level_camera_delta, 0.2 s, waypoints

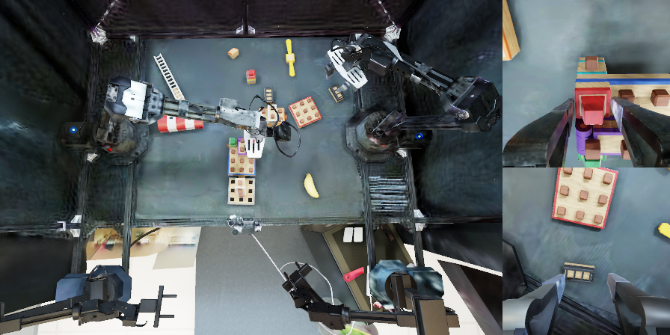R 293 904 469, -5 100 2, -59 -4 80, 47. L 9 949 268, 0 100 0, -1 0 -100, 30. Camera 1035, 1 98 19, 100 -1 0

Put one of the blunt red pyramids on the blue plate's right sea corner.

R502511499496500496501 L503485500500500499489
